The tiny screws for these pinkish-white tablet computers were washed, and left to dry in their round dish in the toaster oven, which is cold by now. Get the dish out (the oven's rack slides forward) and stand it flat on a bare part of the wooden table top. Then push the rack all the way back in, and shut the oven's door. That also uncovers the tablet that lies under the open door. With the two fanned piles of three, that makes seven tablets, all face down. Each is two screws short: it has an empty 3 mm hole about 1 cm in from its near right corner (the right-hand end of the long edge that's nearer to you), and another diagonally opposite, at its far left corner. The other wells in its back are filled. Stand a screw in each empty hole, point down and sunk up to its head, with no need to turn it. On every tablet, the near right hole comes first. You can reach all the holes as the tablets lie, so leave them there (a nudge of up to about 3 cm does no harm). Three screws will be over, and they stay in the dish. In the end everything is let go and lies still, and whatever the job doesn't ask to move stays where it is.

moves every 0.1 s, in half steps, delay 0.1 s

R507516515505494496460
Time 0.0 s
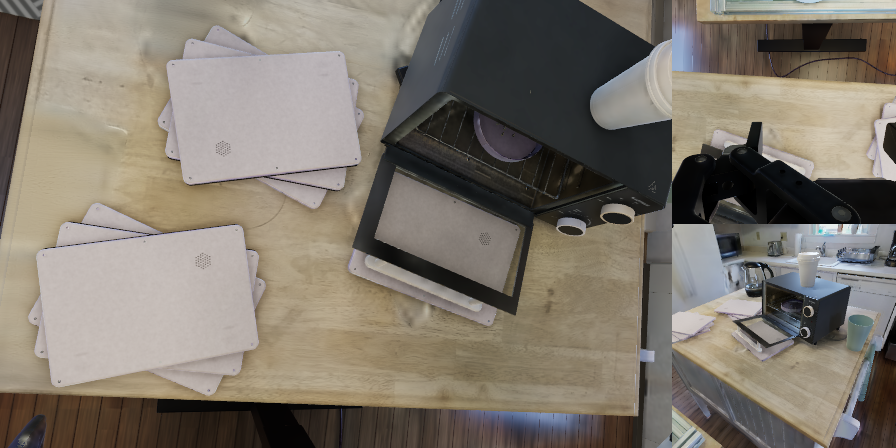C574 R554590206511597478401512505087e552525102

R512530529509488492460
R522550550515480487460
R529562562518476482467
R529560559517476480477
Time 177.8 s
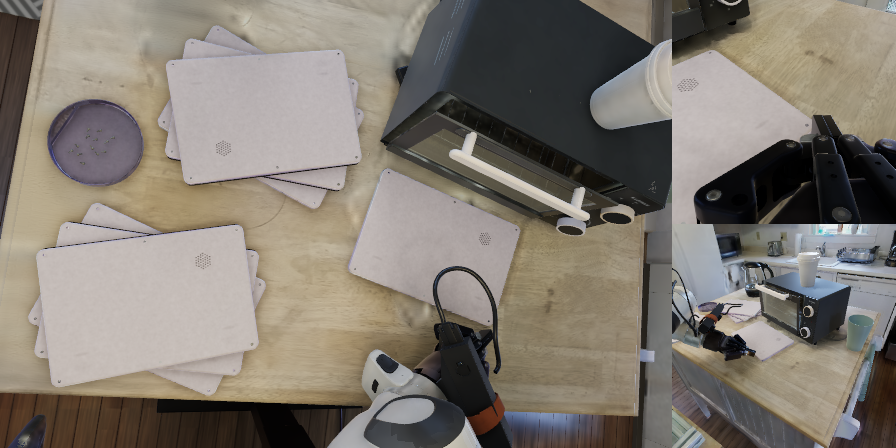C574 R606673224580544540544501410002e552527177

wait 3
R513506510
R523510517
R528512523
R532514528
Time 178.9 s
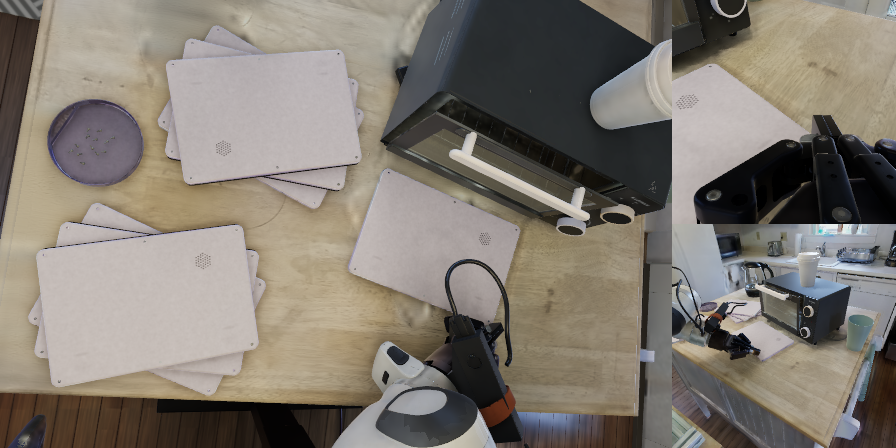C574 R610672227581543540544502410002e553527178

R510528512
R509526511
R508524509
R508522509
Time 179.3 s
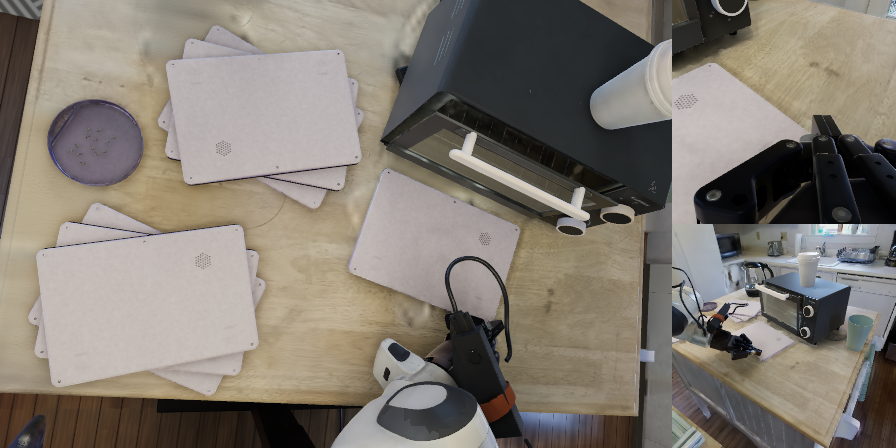C574 R611673228581542540544501410002e553528180

R508522509
R507520508
R504516505
R500510503
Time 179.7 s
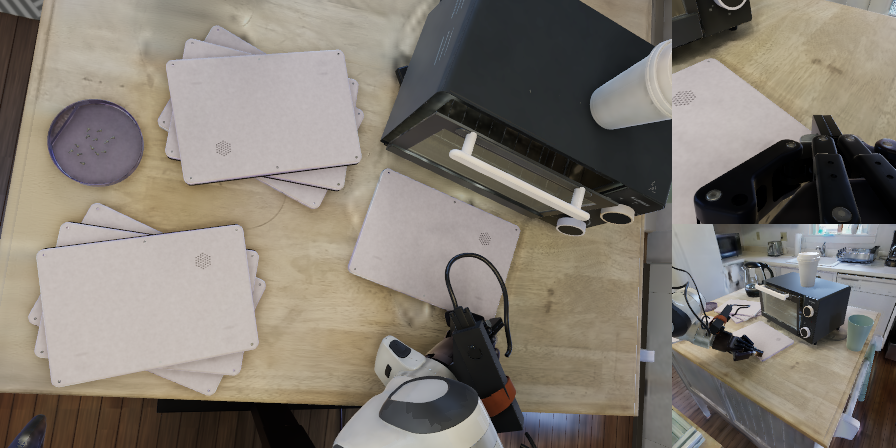C574 R612675228581543540544500410002e553529182

R498506501
hold
hold
hold
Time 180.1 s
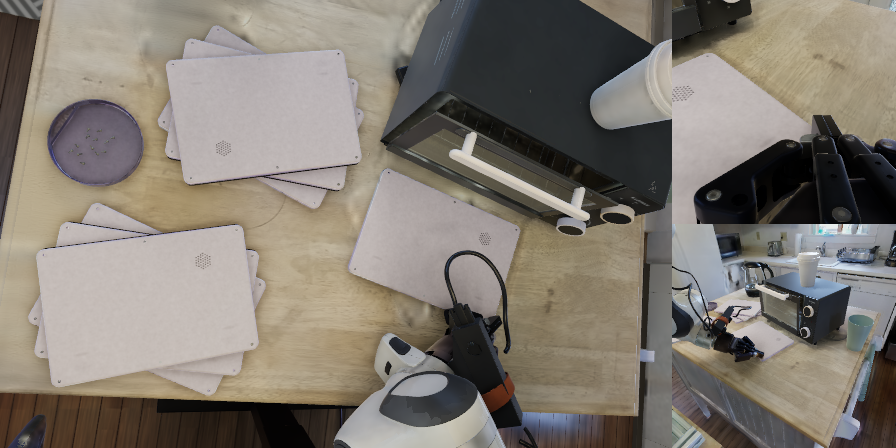C574 R612677229581544540544500410002e553530183

hold
hold
hold
R497498500
hold
hold
R497500500
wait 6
R500502497
hold
hold
hold
Re490504506
Re490504506
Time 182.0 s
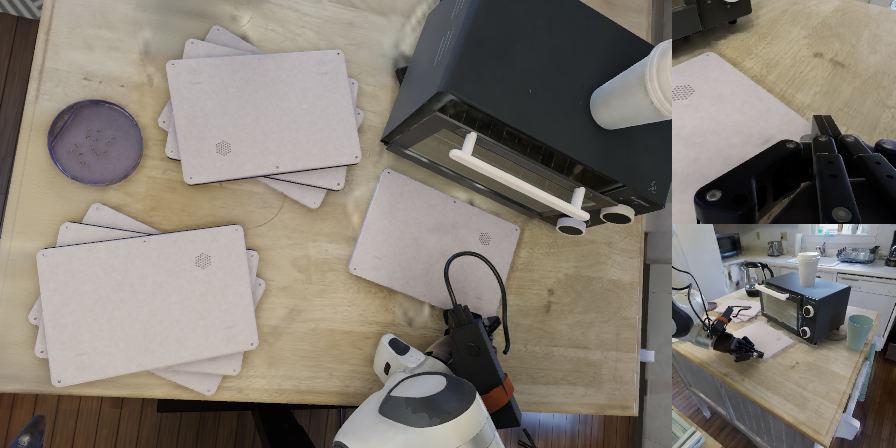C574 R612677229580544540544501410002e553531183

R500502500
R502504499
R504506499
R504504499
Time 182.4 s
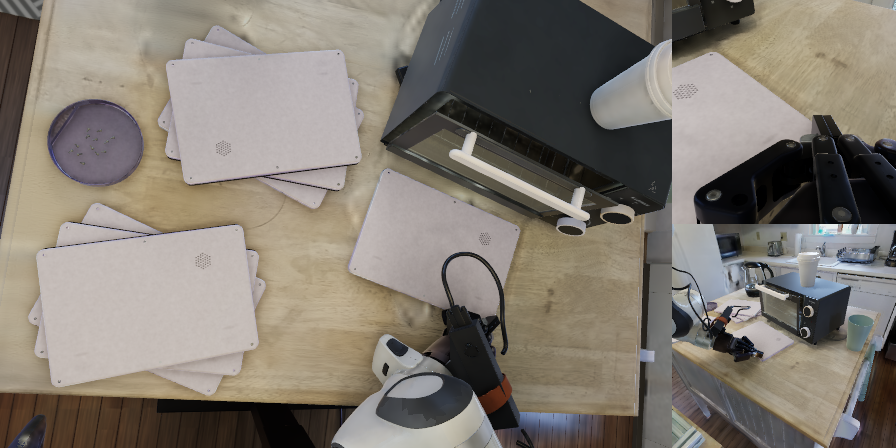C574 R611677229580544541545501411002e552531184

R504504499
R504504499
R503504500
R503506500
R503506500
R503506500
R503506500
R503504500
R503504500
R503504500
R503504500
R503504500
R503504500
R503504500
R503504500
R503504500
R503504500
R503498500
R503492500
R503486500
R503480500
